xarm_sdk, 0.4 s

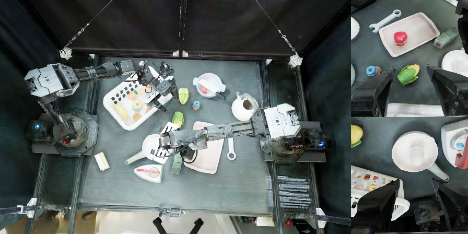R -54 81 133, 10 27 -96, -94 34 0, 52. L 96 26 153, -51 -61 -60, -76 65 -1, 52. Camera -233 18 1056, 30 0 -95, 3 -100 1
right.set_servo_cartesian([-54.2, 81.5, 132.7, -179.9, 16.9, -109.8])
right.set_gripper_position(741)
left.set_servo_cartesian([96.3, 26.0, 152.5, -179.3, -52.9, -130.8])
left.set_gripper_position(740)

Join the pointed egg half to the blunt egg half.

right.set_servo_cartesian([-58.9, 82.6, 139.6, -180.2, 17.7, -109.1])
right.set_gripper_position(750)
left.set_servo_cartesian([96.4, 26.0, 152.5, -179.3, -52.8, -130.8])
left.set_gripper_position(753)
